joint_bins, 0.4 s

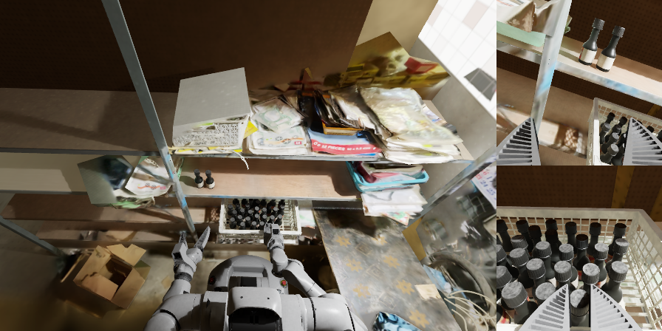R joints -82 -35 -34 -127 47 -29 -51, 492 -115 -191, 81 4 -58, 5 -100 1, 25. L joints 141 -17 -10 -167 -17 31 -11, 356 261 5, 93 0 -37, 12 -95 30, 118. Camera -80 31 1075, 62 -1 -79, 2 -100 3

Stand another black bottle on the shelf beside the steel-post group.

128 118 140 106 146 110 123 33 128 128 128 128 128 128 128 253
